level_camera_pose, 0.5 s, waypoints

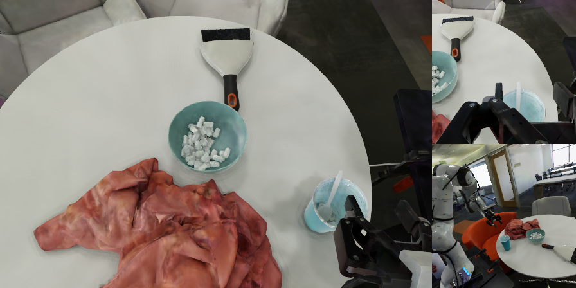R 205 364 93, 6 51 86, 100 2 -8, 62. Camera 606, 0 89 45, 100 0 0
R551591273506551586600502492062

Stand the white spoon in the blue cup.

R554587275506551586600501493062
